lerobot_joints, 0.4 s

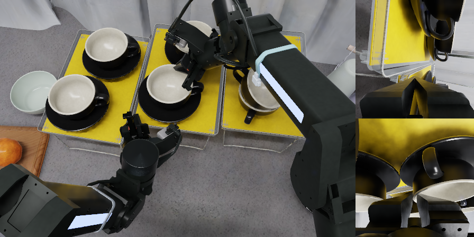R joints 15 144 128 -43 -34 -38, 548 -9 200, 24 66 -71, -90 43 9, 7. L joints -30 119 44 55 -37 76, 441 96 153, 94 10 -33, 33 5 94, 0. Camera 149 -9 752, 43 1 -90, -2 -100 -2
{"right_j1.pos": 14.9, "right_j2.pos": 144.0, "right_j3.pos": 128.0, "right_j4.pos": -42.6, "right_j5.pos": -34.5, "right_j6.pos": -38.1, "right_grip.pos": 7, "left_j1.pos": -29.9, "left_j2.pos": 119.2, "left_j3.pos": 43.7, "left_j4.pos": 55.3, "left_j5.pos": -36.9, "left_j6.pos": 76.1, "left_grip.pos": 0}

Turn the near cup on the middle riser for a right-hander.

{"right_j1.pos": 15.0, "right_j2.pos": 144.1, "right_j3.pos": 128.0, "right_j4.pos": -43.3, "right_j5.pos": -36.2, "right_j6.pos": -39.0, "right_grip.pos": 0, "left_j1.pos": -30.0, "left_j2.pos": 119.8, "left_j3.pos": 43.3, "left_j4.pos": 54.2, "left_j5.pos": -35.4, "left_j6.pos": 76.1, "left_grip.pos": 0}
